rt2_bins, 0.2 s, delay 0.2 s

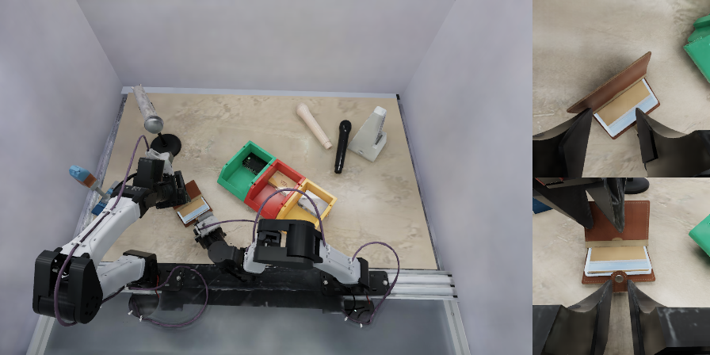R 174 169 35, 81 58 -8, 58 -82 1, 19. L 236 241 62, 53 -16 -84, 10 -96 25, 51. Camera -164 -41 950, 48 1 -88, 2 -100 1

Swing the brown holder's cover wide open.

0 126 127 128 128 127 128 240 130 130 126 128 128 128 107
